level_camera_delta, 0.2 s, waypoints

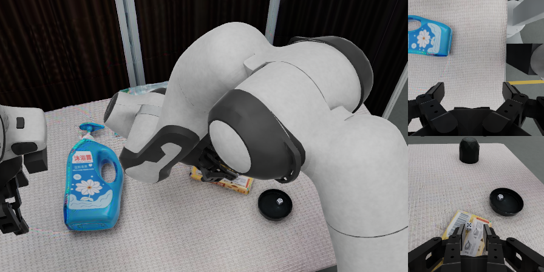R 60 894 612, 76 65 -2, 3 -6 -100, 28. L -300 653 374, 2 100 -3, 25 -3 -97, 85. Camera 949, 0 78 62, 100 0 0

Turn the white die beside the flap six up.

R506490508507501495501
